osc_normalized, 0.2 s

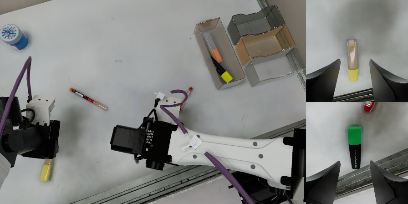R 179 -30 60, 22 -15 -96, -49 -87 3, 53. L 290 276 53, 20 -11 -97, -45 -89 1, 51. Camera 142 4 753, 24 -9 -97, -34 -94 0

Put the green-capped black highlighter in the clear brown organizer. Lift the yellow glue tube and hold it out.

[-0.010, -0.010, -0.099, -0.002, 0.002, 0.003, -0.31, -0.009, 0.015, -0.109, 0.001, 0.010, 0.006, -0.25]
